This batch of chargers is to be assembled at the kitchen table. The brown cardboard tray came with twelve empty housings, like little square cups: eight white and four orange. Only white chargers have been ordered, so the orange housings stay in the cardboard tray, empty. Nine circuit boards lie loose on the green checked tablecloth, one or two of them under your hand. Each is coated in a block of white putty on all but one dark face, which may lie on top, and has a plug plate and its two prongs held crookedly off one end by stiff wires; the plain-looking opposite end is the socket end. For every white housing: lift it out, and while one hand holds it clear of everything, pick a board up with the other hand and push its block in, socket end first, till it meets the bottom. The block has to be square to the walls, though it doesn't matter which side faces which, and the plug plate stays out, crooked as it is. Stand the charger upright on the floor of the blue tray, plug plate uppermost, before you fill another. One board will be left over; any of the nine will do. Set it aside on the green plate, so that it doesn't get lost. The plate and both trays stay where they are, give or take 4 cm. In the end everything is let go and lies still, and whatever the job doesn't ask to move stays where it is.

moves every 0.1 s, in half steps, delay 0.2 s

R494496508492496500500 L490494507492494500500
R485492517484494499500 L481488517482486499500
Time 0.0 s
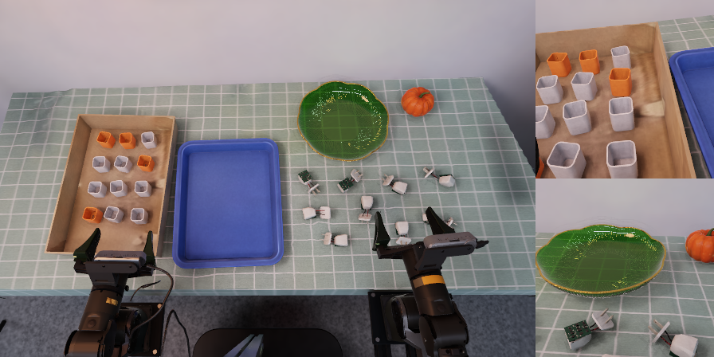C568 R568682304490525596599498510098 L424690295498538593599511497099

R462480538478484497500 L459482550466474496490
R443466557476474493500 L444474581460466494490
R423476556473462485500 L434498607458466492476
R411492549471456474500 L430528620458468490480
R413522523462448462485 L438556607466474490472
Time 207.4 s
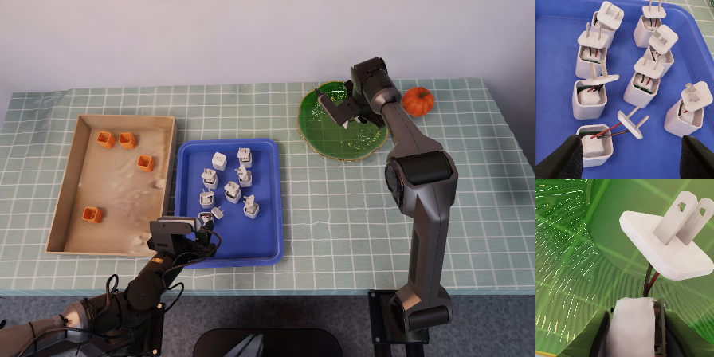C568 R559714379519597515444498583022 L462694301530561574595473484051

R490530501
R492528502
R492518502
R492510502
R494502502
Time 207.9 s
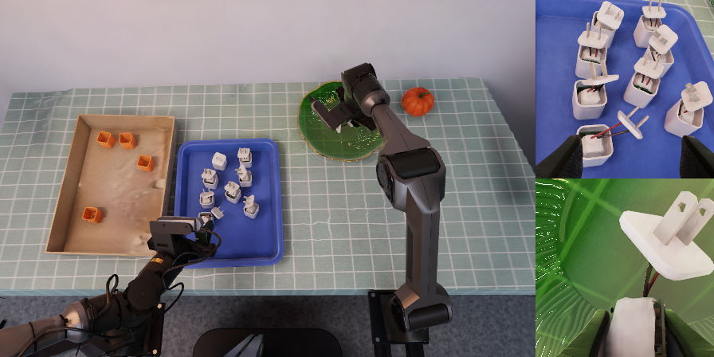C568 R558721379519597513443500582022 L462694301530561574595473484051

R494498502
R494498502
R494498502
R494498502
R494498502
R496498502
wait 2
R498498502500500500521
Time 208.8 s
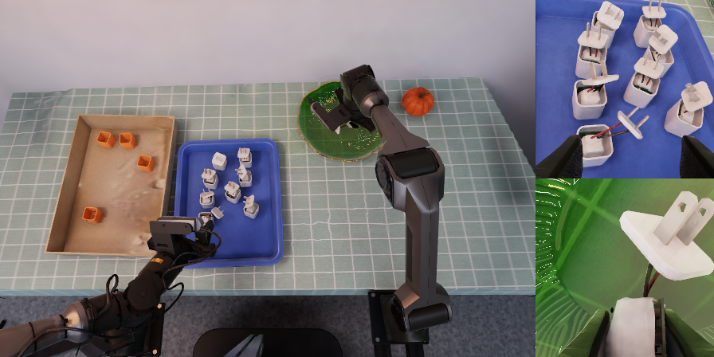C568 R558721379518597513442500582022 L462694301530561574595473484051

R498498502500500500522
R500500500500500500517
hold
hold
hold
hold
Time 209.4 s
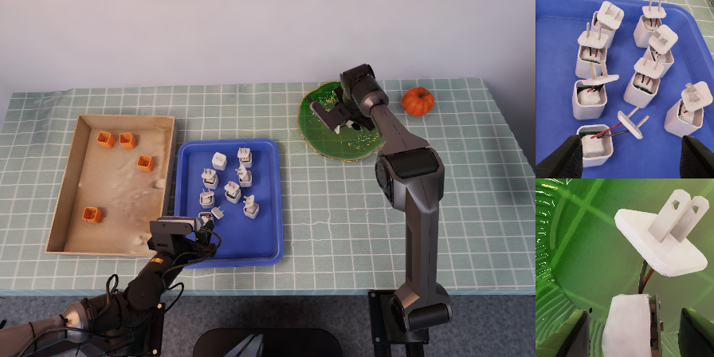C568 R557721380518597514442499582043 L462694301530561574595473484051

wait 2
R498484496
R494468492
R490436491504498500500
R490404491508498502500
R492390494514498503500
R494390494516496503500
R498412496516496503500
R500436492510496501500
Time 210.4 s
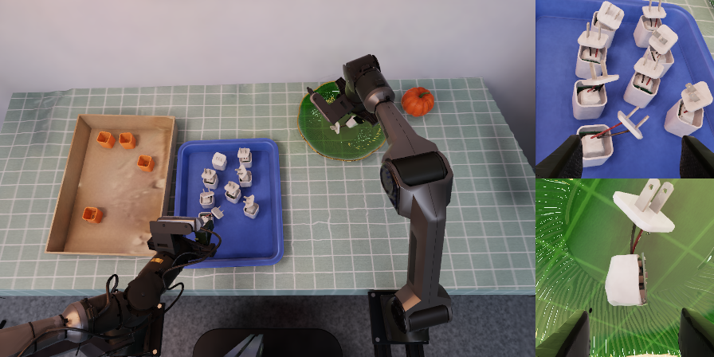C568 R555703379516596522442491581043 L462694301530561574595473484051

R502466492
R502482494
R502492494
R502494494
R502492494
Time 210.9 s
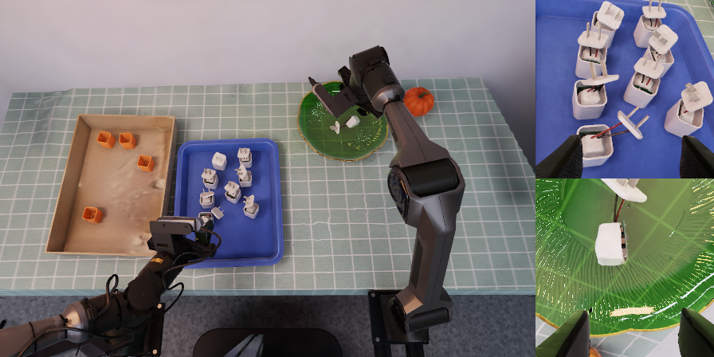C568 R555698379515596525442488580043 L462694301530561574595473484051

R502492496
R502492496
R502496498
hold
hold
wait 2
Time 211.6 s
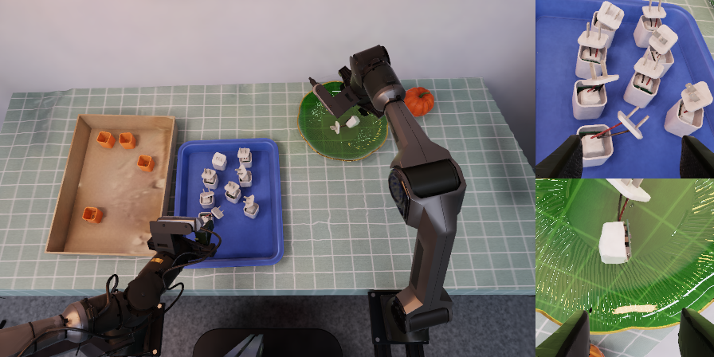C568 R555697378515596525441488580043 L462694301530561574595473484051

hold
hold
hold
hold
hold
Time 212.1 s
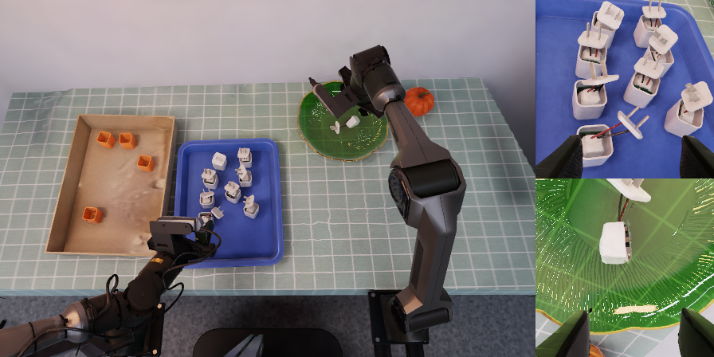C568 R555697378515596525441489580043 L462694301530561574595473484051

hold
hold
hold
hold
hold
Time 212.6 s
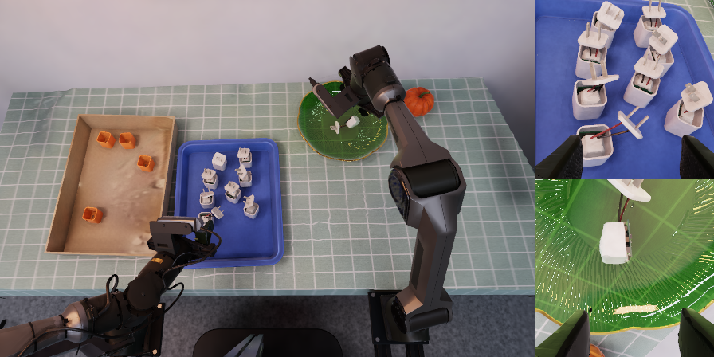C568 R555697378515596525441489580043 L462694301530561574595473484051

done
